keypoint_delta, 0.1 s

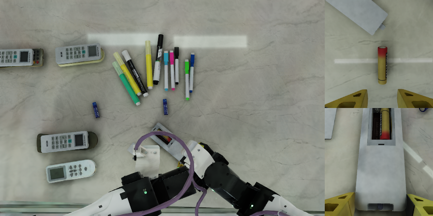R 57 834 34, -57 67 47, 64 0 77, 44. L -45 801 -33, 0 99 11, 100 0 1, 26. Camera 847, -1 98 20, 100 1 0

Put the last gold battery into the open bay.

R500500500506500508493500492 L502512500507500502498501503
